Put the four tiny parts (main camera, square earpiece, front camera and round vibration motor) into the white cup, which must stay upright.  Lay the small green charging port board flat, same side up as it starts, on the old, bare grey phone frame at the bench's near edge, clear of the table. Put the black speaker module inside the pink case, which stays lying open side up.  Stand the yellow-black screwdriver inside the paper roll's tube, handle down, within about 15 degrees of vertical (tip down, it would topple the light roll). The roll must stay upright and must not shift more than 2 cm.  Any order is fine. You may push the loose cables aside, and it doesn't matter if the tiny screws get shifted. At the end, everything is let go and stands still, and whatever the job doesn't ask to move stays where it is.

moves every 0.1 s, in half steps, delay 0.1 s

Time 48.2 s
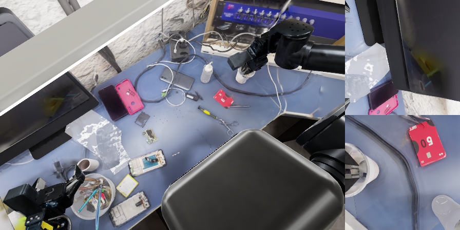C574 R582693356500600500458500591007e634600301 L413656254475557578595498532107e477648159

R500516500
R500514500
R500512500
R501512498
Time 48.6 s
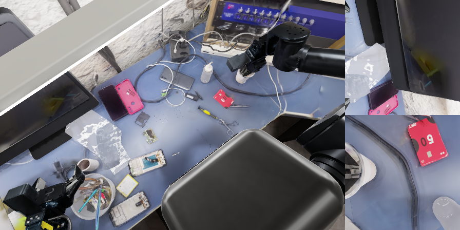C574 R582696356500600500458500591007e634602301 L413656254475557578595498532107e477648159

R501512498
R502512501
R500508500500500500514
R500504500500500500506
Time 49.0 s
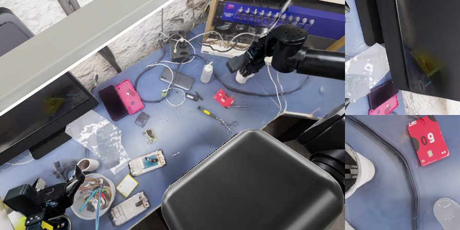C574 R582697356500600500458500591012e633604300 L413656254475557578595498532107e477648159

hold
hold
hold
hold
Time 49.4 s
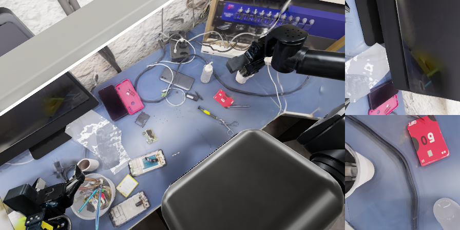C574 R582697356500600500458500591013e633604300 L413656254475557578595498532107e477648159

hold
hold
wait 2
R501486498
R500472500
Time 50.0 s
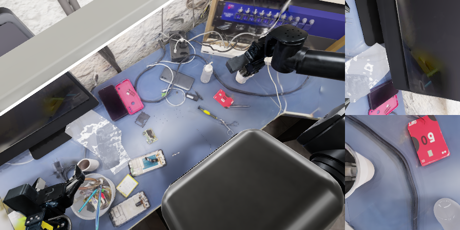C574 R582697356500600500458500591013e634602301 L413656254475557578595498532107e477648159

R502452501
R503444499
R493426496
R482414487499496497500
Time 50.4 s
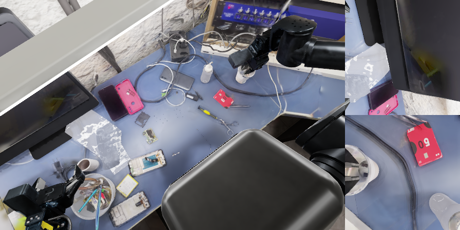C574 R579683355498600499459500591013e635593303 L413656254475557578595498532107e477648159

R463446477500484496508
R454476476504478493508
R431504452498480503506e457448542
R442502468497488508500e443392561
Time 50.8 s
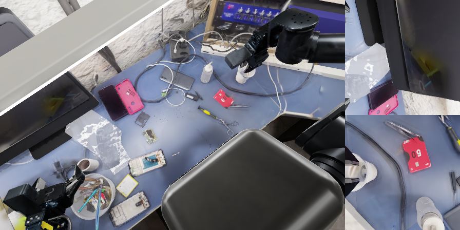C574 R571680348501600498448502586020e633589306 L413656254475557578595498532107e477648159

R447484486505484503500e427354579
R437484480506478501500e411348586
R420486469503474502500e395346592
R430486475503478502500e398346587
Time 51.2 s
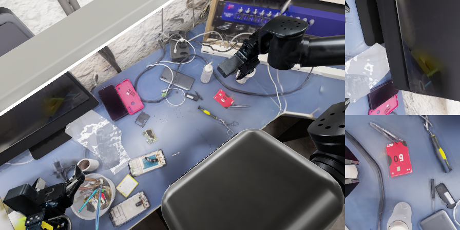C574 R565681344501600498442502582020e630589309 L413656254475557578595498532107e477648159

R420486473503474502500e379340594
R413488474506470501500e362336600
R404490473507466500500e346336602
R429486486508472498500e360340587
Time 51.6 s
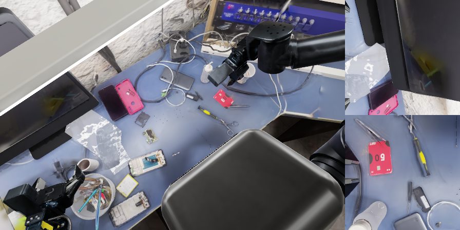C574 R550683336497600495432501573020e618582318 L413656254475557578595498532107e477648159

R438488501510472495500e354352578
R450490520515472491500e359376563
R450494535517474492500e379420542
R463496522509484496500
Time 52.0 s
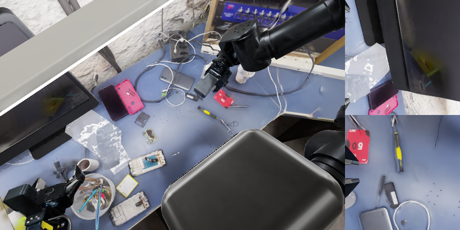C574 R539683336499600500421499561020e601572327 L413656254475557578595498532107e477648159

R461516502501486498500
R447530502498482499500
R435536502498478499500
R462526500500486500500
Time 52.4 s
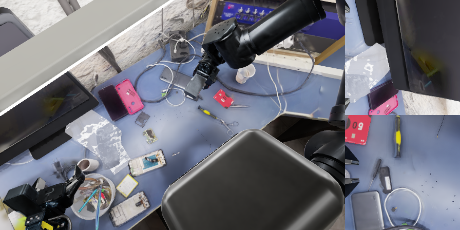C574 R528687338499600500414499551020e588571330 L413656254475557578595498532107e477648159

R462526500500486500500
R447534505498482499500
R440536505498480499500
R461528502500486500500
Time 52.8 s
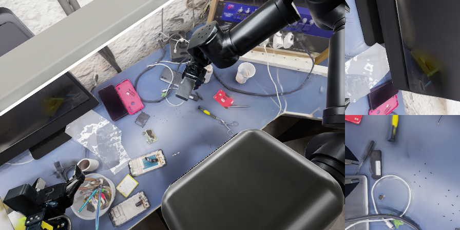C574 R518692339499600500408499540020e578574331 L413656254475557578595498532107e477648159

R469522500501490498500
R468522501498490499500
R469520500498490499500
R478518501500492500500
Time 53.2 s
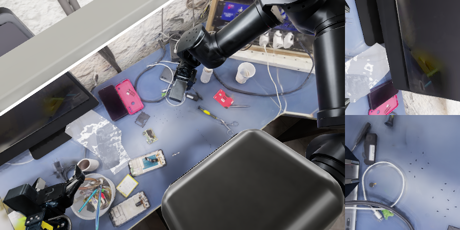C574 R512696340500600500405500532020e570578331 L413656254475557578595498532107e477648159

R480514497500492500500
R484510499
R487508499500496500500
R489508498
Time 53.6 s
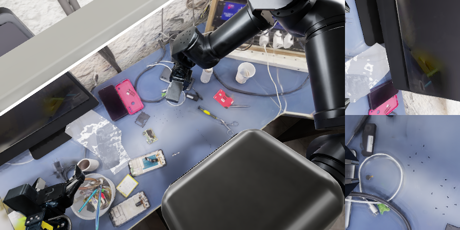C574 R508698340500600501404499529020e566580331 L413656254475557578595498532107e477648159

R492508497498496499500
R491508499
R491508499
R492506497499498502500
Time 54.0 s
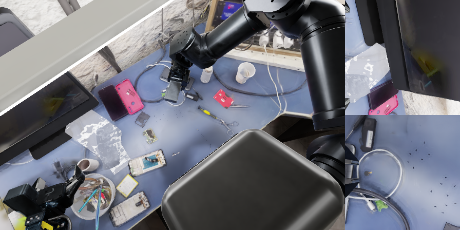C574 R507699341500600501404500527020e565581330 L413656254475557578595498532107e477648159

R496504495
hold
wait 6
R499512494
R499522490
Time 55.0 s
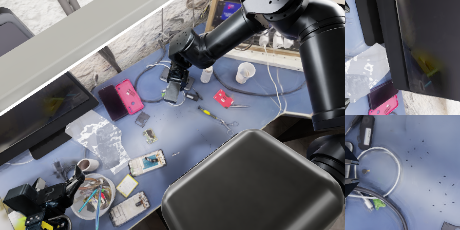C574 R506700340499600500404499526020e564582330 L413656254475557578595498532107e477648159

R499526487
R497524489
R497520489
R498516492
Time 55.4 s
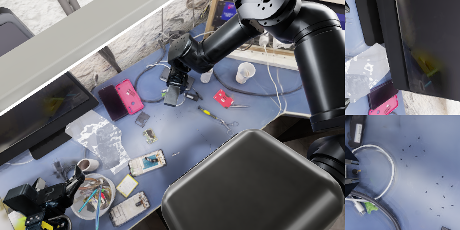C574 R506705338499600500404499526020e563585330 L413656254475557578595498532107e477648159

R499508497
R500508500
R500510500
R501512498
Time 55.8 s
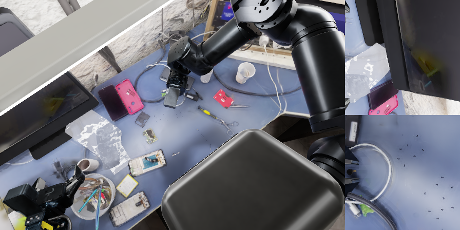C574 R506707337499600500404499526020e562586329 L413656254475557578595498532107e477648159

R500508500
R498508499
R498508499
R500508500
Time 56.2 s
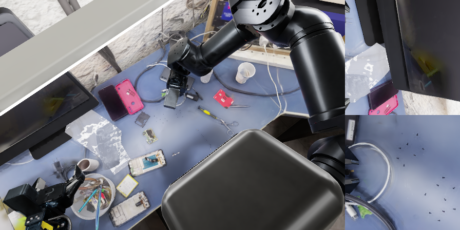C574 R506708337499600500404499526023e561587329 L413656254475557578595498532107e477648159

R501506498
R501506498
R501506498501500498477
R501506498501500498477
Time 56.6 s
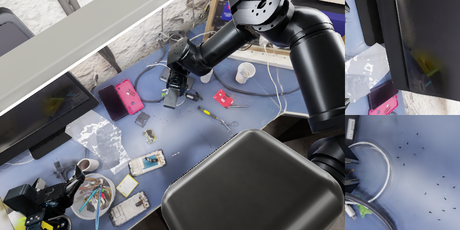C574 R506708337501600500404501527010e561588329 L413656254475557578595498532107e477648159

R498502499501498503486e501508498
hold
R505502496
R505502496
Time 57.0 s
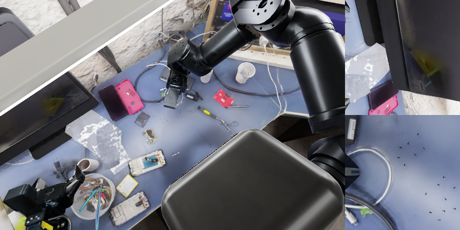C574 R506708338499600500403499526000e562588329 L413656254475557578595498532107e477648159

R505502496
R503502495
R503502495
R505502496
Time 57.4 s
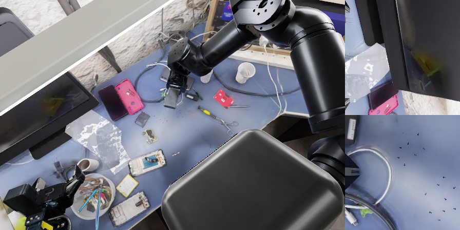C574 R506708337499600500403499526000e562588329 L413656254475557578595498532107e477648159

R504502498
R502502497
R502502497
hold
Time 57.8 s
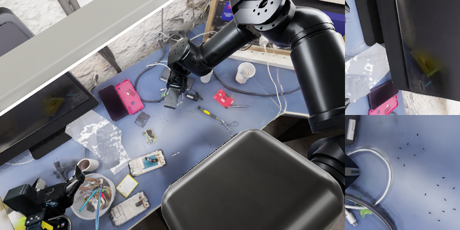C574 R506708337499600500403499526000e562588329 L413656254475557578595498532107e477648159

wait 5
R501496498501500498522
R501492498501500498522
R499488494500504500518
R493486496500508500506
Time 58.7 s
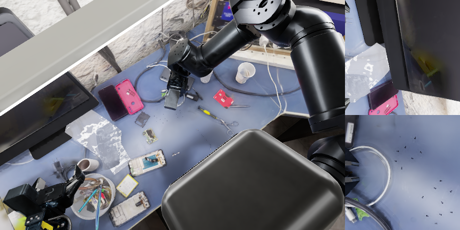C574 R507707335501600499404501527021e562587329 L413656254475557578595498532107e477648159

R487486499502506501500
R484488499503504502500
R484490495502504504500
R483490497502504504500
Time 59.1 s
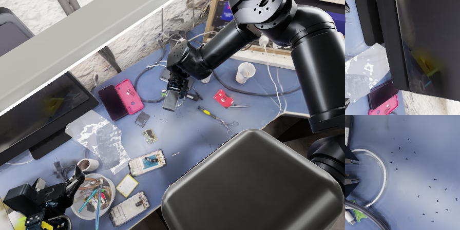C574 R506706333501600499405501531022e562587329 L413656254475557578595498532107e477648159

R485492498502504501500
R486492500
R487494501
R491494504
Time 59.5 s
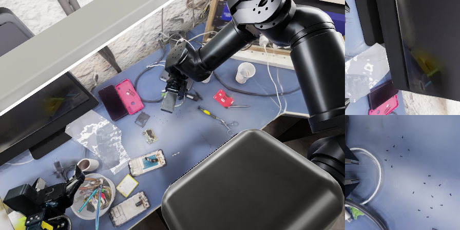C574 R506706332502600500405502532022e561587329 L413656254475557578595498532107e477648159

R490494505
R491494506
R491494506
R493496507
R494496506
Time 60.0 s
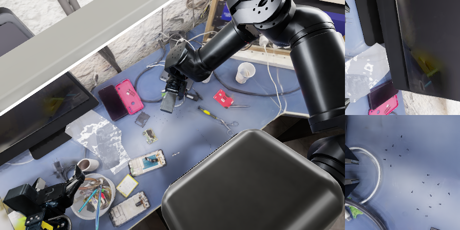C574 R505706332501600500405501532022e561587329 L413656254475557578595498532107e477648159

R495498504
hold
hold
hold
